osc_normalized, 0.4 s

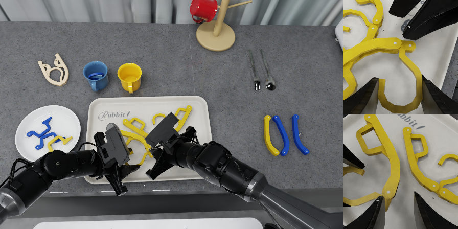R 249 -27 87, 43 48 -76, 73 -68 -2, 29. L 223 46 69, 29 -64 -71, -91 -41 -1, 46. Camera 12 -16 745, 45 -7 -89, -5 -100 6

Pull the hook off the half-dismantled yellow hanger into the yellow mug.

[0.029, 0.060, -0.045, -0.018, 0.019, -0.002, 0.42, 0.000, 0.000, 0.000, 0.000, 0.000, 0.000, 0.97]
